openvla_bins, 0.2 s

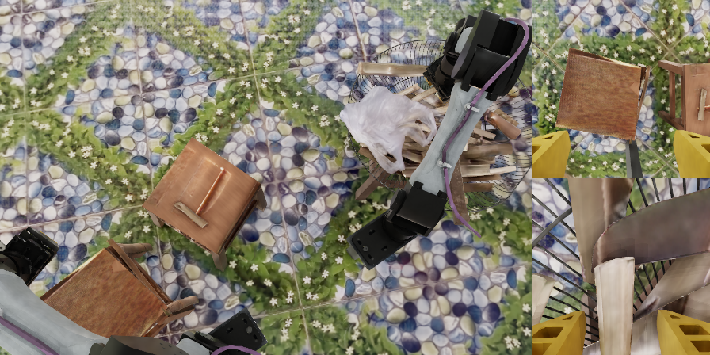R 478 -245 1176, 15 22 97, 47 84 -26, 42. L -407 149 719, -23 10 97, 59 -78 22, 64. Camera 1348, 0 -28 -96

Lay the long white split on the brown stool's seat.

128 128 128 128 128 128 112 128 128 128 128 128 128 175
